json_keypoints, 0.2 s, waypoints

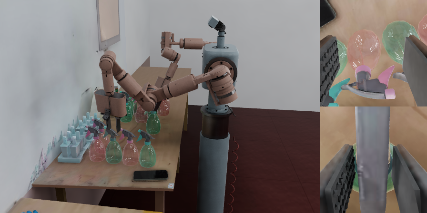R 363 42 214, 38 33 -86, 65 -76 0, 26. L 495 436 250, 0 -17 -99, 95 -31 5, 45. Camera 87 1769 861, 13 -93 -34, -99 -14 0
{"right": {"points": [317.8, 3.1, 317.4, 348.5, 59.9, 213.7, 378.4, 24.9, 213.5]}, "left": {"points": [495.4, 456.5, 368.7, 525.8, 425.8, 252.1, 464.0, 446.0, 248.8]}}

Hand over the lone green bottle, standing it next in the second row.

{"right": {"points": [317.4, 4.6, 318.2, 356.7, 51.1, 214.3, 369.6, 35.9, 214.3]}, "left": {"points": [495.4, 456.3, 368.7, 525.3, 425.8, 252.1, 464.5, 445.6, 248.9]}}
